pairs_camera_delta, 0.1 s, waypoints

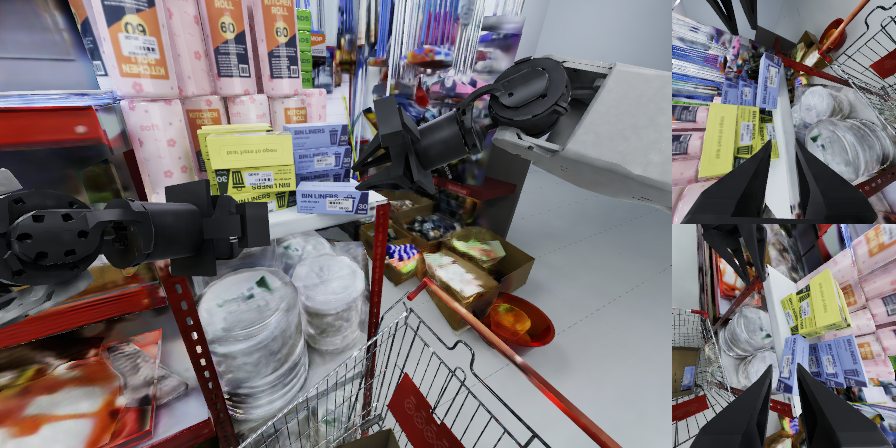R 39 -71 403, -79 28 54, -13 -95 29, 29. L -125 3 376, 41 -3 91, 7 100 0, 28. Base. Camera 223, 0 -89 -45

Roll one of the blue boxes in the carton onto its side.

R: position x=+2 y=-2 z=+4 rotation rx=+0.6 ry=+0.2 rz=-0.1 grip=+1 | L: position x=+24 y=+65 z=+21 rotation rx=-12.1 ry=+3.8 rz=-1.1 grip=+2 | base forward=+0 left=+0 turn_left=+0.1
